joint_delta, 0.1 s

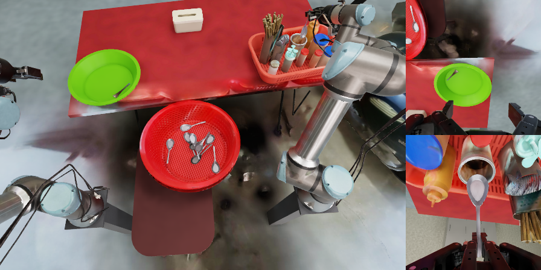R joints 62 -61 90 -165 -50 -32, 821 -582 278, 78 32 -53, -38 92 0, 9. L joints 73 -127 111 -103 -82 -16, 370 566 433, 51 1 -86, -2 100 0, 88. Camera -215 -16 1072, 45 -1 -89, -6 -100 -2

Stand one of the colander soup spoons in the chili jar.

R512548496449491511491
